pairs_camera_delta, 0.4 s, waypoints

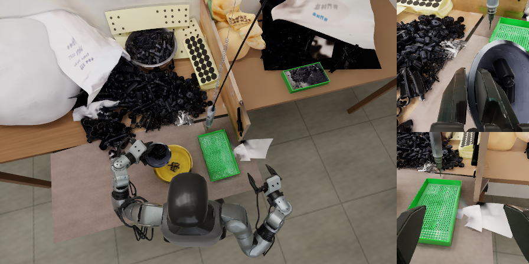R 252 164 915, -39 -73 56, 92 -36 17, 82. L -199 55 940, 63 -45 64, 66 75 -12, 9. Camera 1108, 1 -34 -94

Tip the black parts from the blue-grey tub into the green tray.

L: position x=+70 y=-14 z=-1 rotation rx=+8.4 ry=+0.9 rz=+8.4 grip=-9
